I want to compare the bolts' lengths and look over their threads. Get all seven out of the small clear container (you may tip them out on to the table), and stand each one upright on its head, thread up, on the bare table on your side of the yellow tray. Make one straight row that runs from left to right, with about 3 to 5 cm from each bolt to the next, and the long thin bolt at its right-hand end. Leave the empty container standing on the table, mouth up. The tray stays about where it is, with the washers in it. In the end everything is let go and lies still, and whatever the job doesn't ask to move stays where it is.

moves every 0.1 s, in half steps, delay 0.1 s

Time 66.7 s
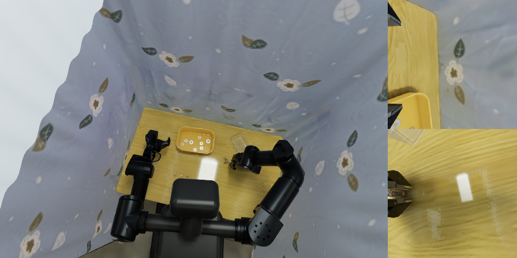C571 R565856307489599506456500410015e599725280 L453819349523558578596499472107e426785226

R500504502
R500504500
R500504502
R500500500
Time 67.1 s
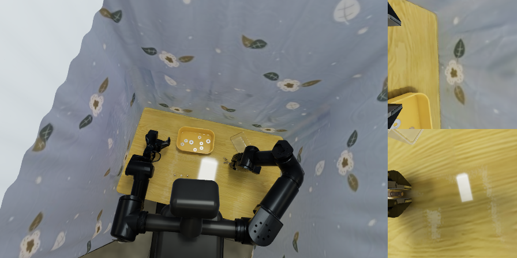C571 R565856307489599505456500410015e599725280 L453819349523558578596499472107e426785226

hold
hold
hold
R500502500500500500490
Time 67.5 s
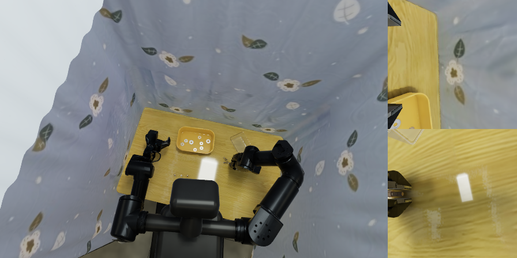C571 R565856307489599506456500410015e599725280 L453819349523558578596499472107e426785226

R500502500500500500490
R500502500500500500495
hold
hold
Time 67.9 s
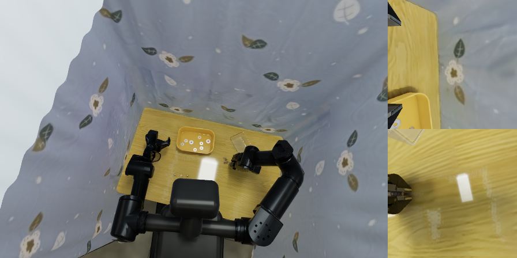C571 R565856307489599506456500410007e599725280 L453819349523558578596499472107e426785226

hold
R500486500
R500470500
R484468513506504511500
R467476525514510524500
R454482517516512528500
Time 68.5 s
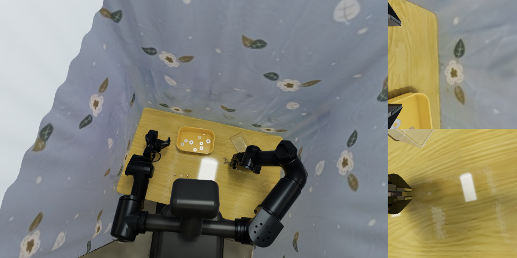C571 R561851309480597511454500411007e602723277 L453819349523558578596499472107e426785226

R448486504514510528500
R465492497494550525500
R493500497473592522500
R503500504468602519500
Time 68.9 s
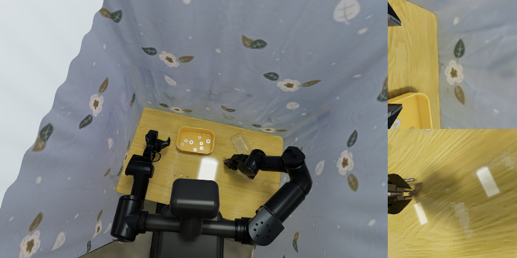C571 R554849310468593518425487435007e607726271 L453819349523558578596499472107e426785226

R504502501466600519500
R502502502466600519500
R504504501466602519500
R502502500467600521500
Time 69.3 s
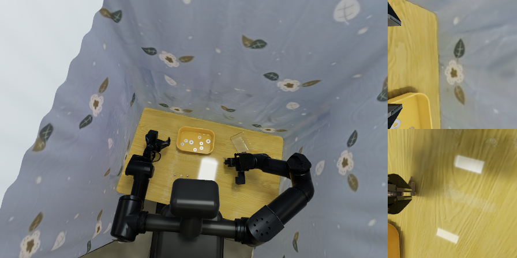C571 R554849310469593518406467511007e611731264 L453819349523558578596499472107e426785226

R504504497466600519500
R501502496466600519500
R497502492467600521500
R497502492467600521500
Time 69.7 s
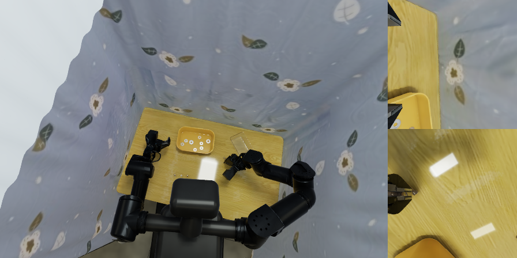C571 R555849310469593518449467579006e613736258 L453819349523558578596499472107e426785226

R495502493467600521500
R495500497467600521500
R494498499467598521500
R465492495485558524500
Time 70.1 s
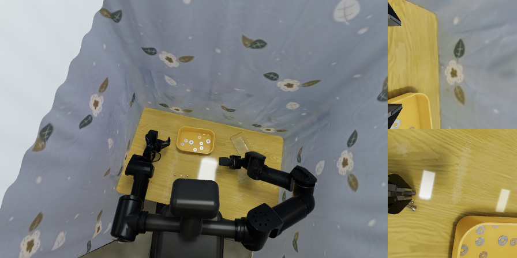C571 R555850309469593518524489596006e614741253 L453819349523558578596499472107e426785226

R432486492508518529500
R445492484509506523500
R452496477507506519500
R438492477509506523500
